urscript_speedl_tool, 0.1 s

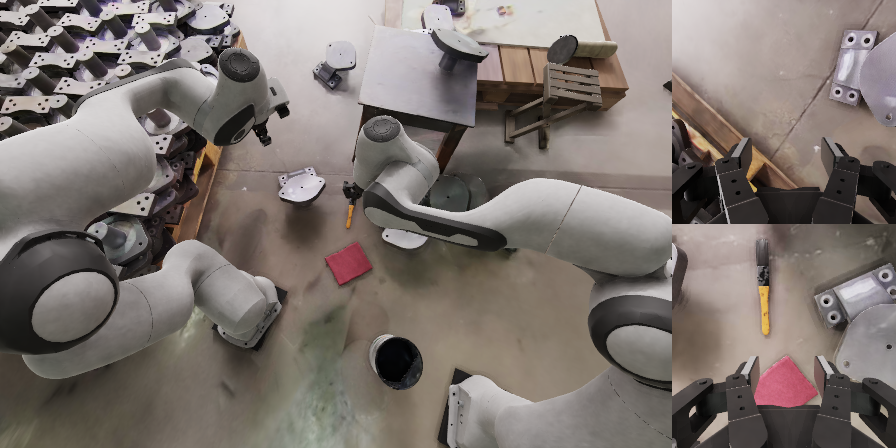R 83 745 342, 0 100 0, 98 0 -18, 47. L -234 659 538, -19 93 32, 46 37 -80, 59. Camera 960, 0 94 34, 100 0 0

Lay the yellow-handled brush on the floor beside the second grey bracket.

halt
